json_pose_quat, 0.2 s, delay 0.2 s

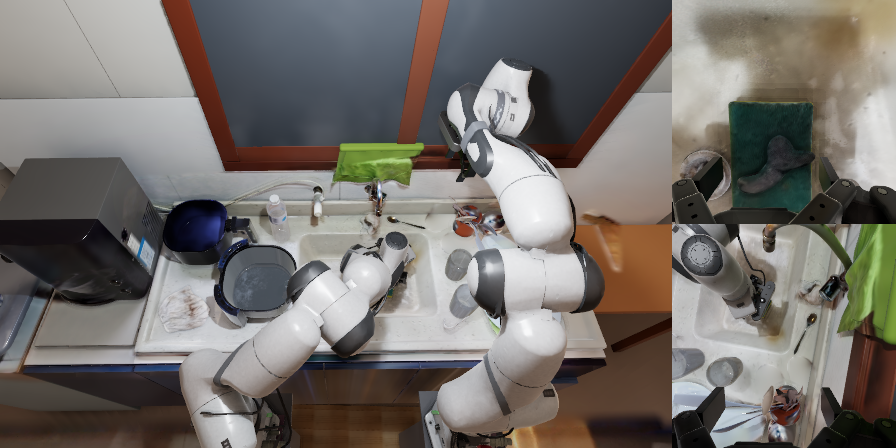R 626 -310 399, -3 16 -99, 99 17 0, 88. L 485 -145 -79, 7 -1 -100, -28 -96 -1, 88. Camera -124 42 1277, 54 0 -84, -1 -100 0
{"right": {"position": [0.626, -0.310, 0.399], "rotation": [0.063, -0.642, -0.762, -0.055], "gripper": 0.088}, "left": {"position": [0.485, -0.145, -0.079], "rotation": [0.001, 0.989, -0.141, 0.035], "gripper": 0.088}}

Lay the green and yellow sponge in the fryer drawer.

{"right": {"position": [0.625, -0.310, 0.399]}, "left": {"position": [0.488, -0.149, -0.093], "rotation": [0.004, 0.989, -0.142, 0.036]}}
